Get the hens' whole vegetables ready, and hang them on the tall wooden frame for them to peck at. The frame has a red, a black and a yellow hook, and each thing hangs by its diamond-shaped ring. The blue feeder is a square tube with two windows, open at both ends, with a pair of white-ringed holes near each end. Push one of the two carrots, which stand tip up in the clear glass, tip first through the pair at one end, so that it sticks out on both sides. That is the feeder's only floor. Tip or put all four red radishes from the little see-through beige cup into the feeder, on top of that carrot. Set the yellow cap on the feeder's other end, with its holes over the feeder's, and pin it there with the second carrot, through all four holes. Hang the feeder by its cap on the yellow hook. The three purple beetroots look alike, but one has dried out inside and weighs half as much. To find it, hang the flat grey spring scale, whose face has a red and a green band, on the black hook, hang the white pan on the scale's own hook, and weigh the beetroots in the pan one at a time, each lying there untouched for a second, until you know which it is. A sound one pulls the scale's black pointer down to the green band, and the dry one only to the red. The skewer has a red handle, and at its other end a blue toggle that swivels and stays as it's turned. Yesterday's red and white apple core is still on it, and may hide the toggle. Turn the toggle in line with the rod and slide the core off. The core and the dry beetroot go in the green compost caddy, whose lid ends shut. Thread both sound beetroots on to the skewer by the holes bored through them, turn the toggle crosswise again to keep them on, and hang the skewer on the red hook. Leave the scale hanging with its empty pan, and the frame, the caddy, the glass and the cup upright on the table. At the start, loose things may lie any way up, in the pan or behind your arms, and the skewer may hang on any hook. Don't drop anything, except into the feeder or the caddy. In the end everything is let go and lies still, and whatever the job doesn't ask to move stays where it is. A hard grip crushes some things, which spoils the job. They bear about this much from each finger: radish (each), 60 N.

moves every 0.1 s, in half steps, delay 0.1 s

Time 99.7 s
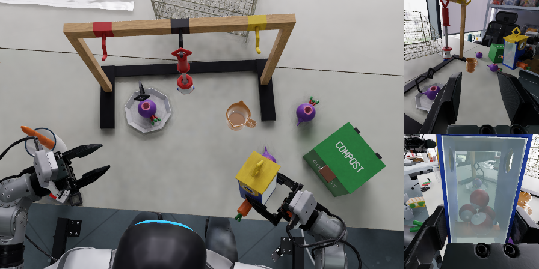C576 R526698276419506558559509580060e556684205 L450679288589503545545488411041e410682222

L437530509502472502500
L429534509502468502500
L434532507502470502500
R496500504500502500490 L435534509502470502500
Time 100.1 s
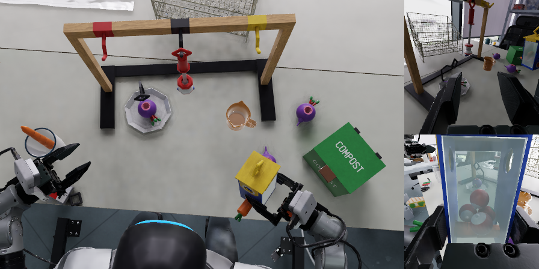C576 R526698276419506558559509580060e556685205 L439683290579500561560490421041e413685218

R493500511502504502490 L429536509502468502500
R491502511504504502490 L435536509502472500500
R486504522508506503490 L435536509502472500500
R479506530510510503490 L431538511502470500500
